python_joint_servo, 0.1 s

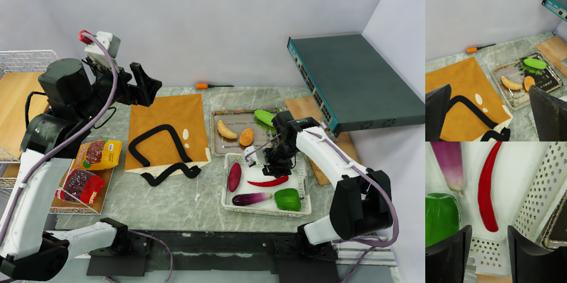R joints 16 85 63 -67 -18 -85, 237 -217 110, -4 31 -95, 98 18 2, 40. L joints -20 66 93 -36 5 -7, 311 171 465, 90 -41 -13, -40 -91 12, 88. Camera -150 -24 888, 55 3 -84, 2 -100 -2
right.servo_j([0.284, 1.484, 1.105, -1.164, -0.313, -1.475])
right.gripper.move(0.040)
left.servo_j([-0.356, 1.156, 1.628, -0.626, 0.080, -0.118])
left.gripper.move(0.088)

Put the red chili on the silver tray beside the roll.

right.servo_j([0.278, 1.493, 1.078, -1.159, -0.347, -1.480])
right.gripper.move(0.039)
